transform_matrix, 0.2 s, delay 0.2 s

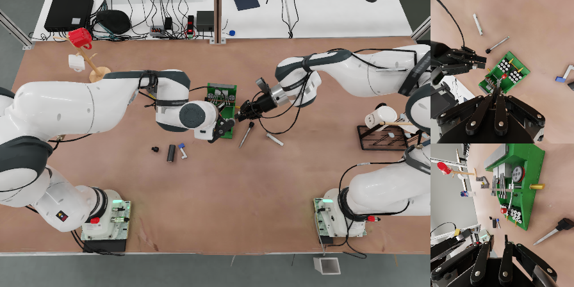R 374 -82 155, -22 80 -55, -3 -57 -82, 30. L 362 25 218, 47 -18 -86, -49 76 -42, 6. Camera -88 20 1054, 35 1 -94, 0 -100 -1
right matrix: 0.975 -0.025 -0.219 0.374 0.165 -0.572 0.804 -0.082 -0.145 -0.820 -0.553 0.155; gripper: 0.030
left matrix: -0.732 -0.489 0.474 0.362 -0.623 0.762 -0.177 0.025 -0.275 -0.425 -0.862 0.218; gripper: 0.006

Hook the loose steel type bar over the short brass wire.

right matrix: 0.838 0.538 -0.086 0.338 0.531 -0.771 0.350 -0.211 0.122 -0.339 -0.933 0.099
left matrix: -0.027 -0.871 0.490 0.432 -0.990 -0.044 -0.133 0.010 0.137 -0.489 -0.862 0.194; gripper: 0.000
